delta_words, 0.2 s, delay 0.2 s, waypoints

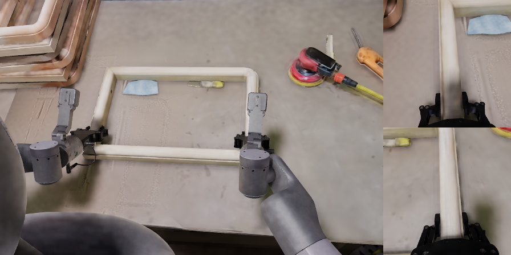R 69 842 439, 6 71 70, 100 0 -9, 35. L -376 846 486, 6 71 70, 100 0 -9, 35. Camera 876, -10 87 49, 99 11 0

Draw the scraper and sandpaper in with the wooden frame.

R left 2 down 4 near 24 tipnear 1 close 35 L left 2 down 2 near 24 tipnear 1 close 35
